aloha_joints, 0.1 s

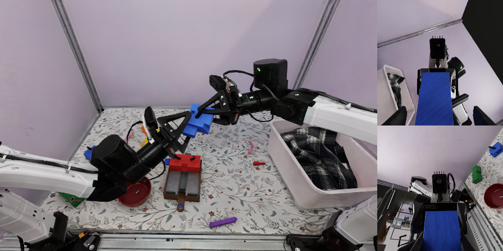R joints 41 86 78 -9 -57 53, 212 -21 370, -15 98 -15, 42 -7 -91, 36. L joints -70 81 41 62 -19 -68, 182 18 359, 58 -73 36, -42 11 90, 78. Camera -172 9 649, 77 2 -64, 2 -100 -1
[-1.228, 1.414, 0.708, 1.078, -0.328, -1.189, 0.82, 0.712, 1.500, 1.365, -0.159, -0.998, 0.929, 0.38]

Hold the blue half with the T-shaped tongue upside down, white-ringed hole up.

[-1.225, 1.422, 0.725, 1.045, -0.317, -1.192, 0.82, 0.712, 1.500, 1.365, -0.159, -0.998, 0.929, 0.00]
